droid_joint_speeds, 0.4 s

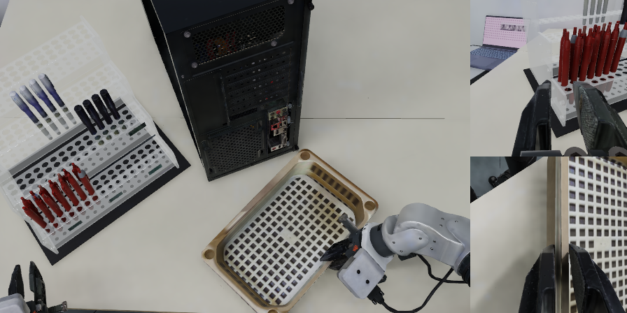R joints -63 -73 73 2 11 -41 49, 227 -88 72, -10 64 -76, 57 66 48, 9. L joints 34 94 -51 -4 -87 -88 17, 183 398 128, 94 33 -6, 33 -94 -3, 18. Camera 20 3 868, 45 8 -89, 5 -100 -7

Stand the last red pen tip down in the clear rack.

[0.25, -0.40, -0.01, -0.04, 0.11, 0.20, -0.35, 1.00, 0.00, 0.00, 0.00, 0.00, 0.00, 0.00, 0.00, 0.78]
